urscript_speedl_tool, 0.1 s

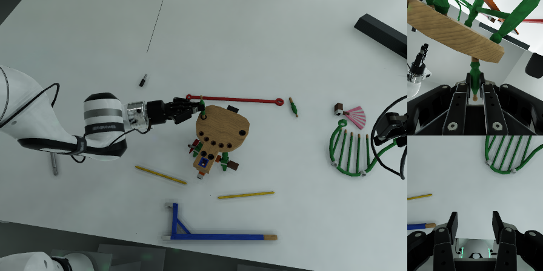R 424 445 212, 0 100 0, 100 0 -9, 48. L -5 583 397, 99 -5 14, -10 46 88, 16. Camera 756, 1 89 45, 100 -1 0

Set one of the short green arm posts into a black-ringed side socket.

speedl(in_tool([0.000, 0.000, 0.000, 0.00, 0.00, 0.00]), a=5) # right
rq_move(112) # right
speedl(in_tool([0.024, -0.001, 0.001, 0.00, 0.00, 0.00]), a=5) # left
rq_move(253) # left
